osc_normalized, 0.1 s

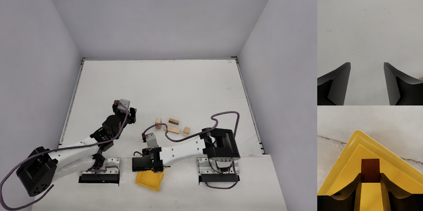R 12 28 42, 41 13 -90, 29 -96 -1, 30. L 266 154 150, 94 -27 -20, -28 -96 -1, 56. Camera -164 -6 964, 48 1 -88, 0 -100 -1

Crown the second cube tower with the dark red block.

[-0.001, 0.003, 0.080, 0.006, 0.000, -0.002, 0.65, -0.003, -0.002, 0.032, 0.007, 0.005, -0.002, -0.22]
